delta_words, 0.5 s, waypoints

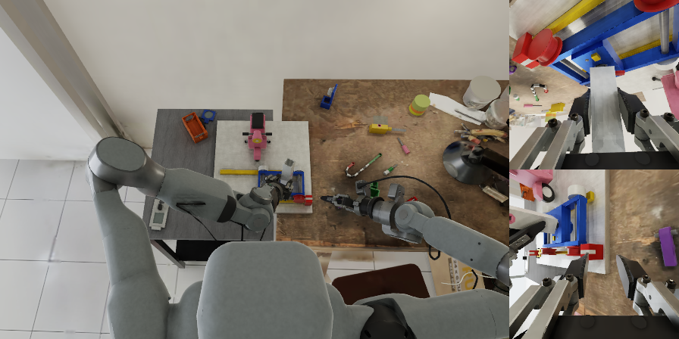R 218 1161 404, -63 68 38, 73 69 -2, 36. L 88 1134 469, 35 70 62, -87 0 50, 28. Camera 1229, -1 91 40, 100 1 0

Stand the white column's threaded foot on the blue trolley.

R right 0 open 1 L left 3 down 1 away 1 cw 35 close 28
